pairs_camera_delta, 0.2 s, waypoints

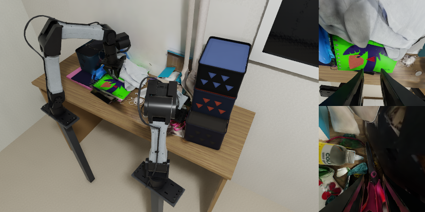R 123 47 1128, 60 17 78, 71 35 -62, 39. L -239 -166 1203, -1 69 72, 94 26 -24, 35. Camera 869, 1 -69 -73

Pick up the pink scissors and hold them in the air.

R: position x=-1 y=+12 z=+2 rotation rx=-2.5 ry=-0.6 rz=+0.3 grip=-26 | L: rotation rx=-0.1 ry=-0.3 rz=+0.3 grip=+1
